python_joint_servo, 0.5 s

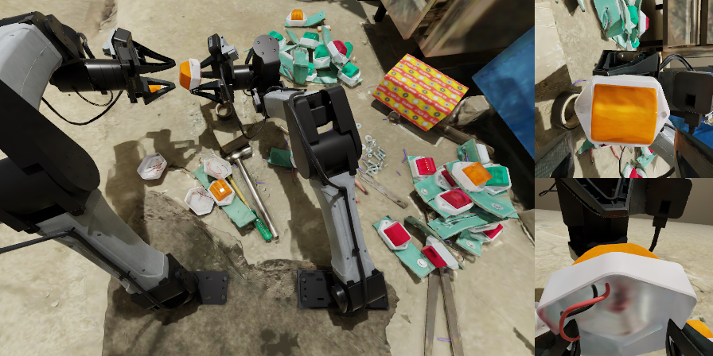R joints 22 148 106 55 -78 7, 471 177 173, -18 98 5, 98 17 10, 54. L joints 25 121 106 -68 68 0, 451 224 209, 44 -82 -36, 5 -38 92, 62. Camera 62 -2 563, 37 0 -93, 1 -100 1
right.servo_j([0.380, 2.577, 1.849, 0.967, -1.367, 0.130])
right.gripper.move(0.054)
left.servo_j([0.441, 2.111, 1.855, -1.192, 1.195, -0.001])
left.gripper.move(0.062)

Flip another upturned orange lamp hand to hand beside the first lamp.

right.servo_j([0.380, 2.568, 1.834, 0.958, -1.359, 0.117])
right.gripper.move(0.014)
left.servo_j([0.451, 2.138, 1.857, -1.206, 1.198, 0.021])
left.gripper.move(0.063)
